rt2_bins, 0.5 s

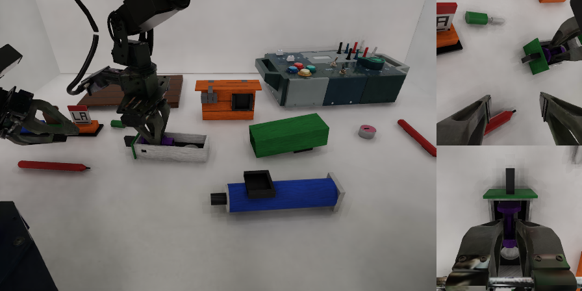R 304 154 31, 0 -2 -100, 99 -13 0, 10. L 272 307 69, 39 -66 -64, -39 -75 54, 49. Camera -111 29 324, 80 1 -60, 0 -100 -1

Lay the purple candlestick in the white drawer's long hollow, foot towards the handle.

0 128 128 125 128 128 128 255 128 128 128 128 128 128 69
